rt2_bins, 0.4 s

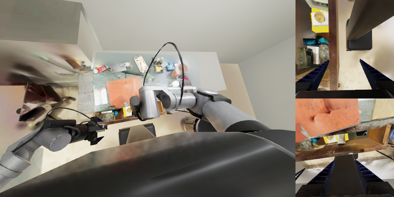R 138 -49 44, -7 2 -100, -13 -99 -1, 68. L 85 235 -45, -9 -41 -91, -99 0 10, 103. Camera 136 10 628, 18 -20 -96, -16 -97 17

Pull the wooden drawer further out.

0 105 134 98 129 129 128 90 93 128 127 128 128 128 0
